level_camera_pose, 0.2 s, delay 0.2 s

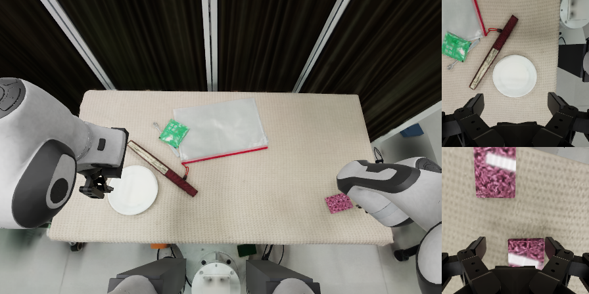R 482 837 150, 2 100 3, 25 2 -97, 78. L -254 557 155, -1 100 3, -4 3 -100, 85. Camera 874, 1 93 36, 100 -1 0
R621709288502600503525502403078 L437639289499600503496503400085

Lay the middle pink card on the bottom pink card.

R640709298500600500525500403083
